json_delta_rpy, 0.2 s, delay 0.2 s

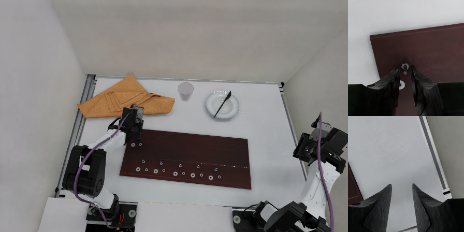R 248 -459 169, 61 -20 -77, -32 -95 -1, 31. L 352 244 35, 54 -8 -84, -14 -99 1, 20. Camera -102 37 995, 51 3 -86, 5 -100 0

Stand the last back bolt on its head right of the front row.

{"right": {"grip": 0.34}, "left": {"position": {"x": -1.7, "y": -2.7, "z": 14.6}, "rotation": {"roll": 0.0, "pitch": 0.0, "yaw": -0.3}, "grip": 0.00}}
